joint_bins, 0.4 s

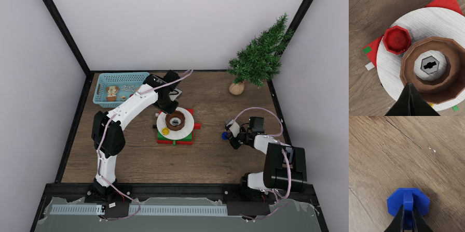R joints -10 79 26 -9 -33 -46, 273 -259 25, 46 47 -75, 70 -72 -2, 7. L joints -38 116 110 -70 -1 -3, 351 38 160, 21 -12 -97, -57 -82 -2, 0. Camera -168 -8 952, 52 2 -85, 0 -100 -2

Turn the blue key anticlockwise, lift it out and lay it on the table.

129 128 128 127 129 129 0 132 152 160 106 131 137 0
